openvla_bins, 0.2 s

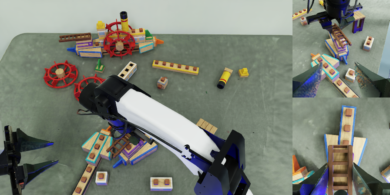R -38 101 663, 18 40 90, 77 51 -38, 31. L -220 129 523, 78 -2 62, 43 73 -53, 45. Camera 708, 0 -58 -81

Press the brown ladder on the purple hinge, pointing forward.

125 134 123 132 133 135 0 128 128 128 128 128 128 134
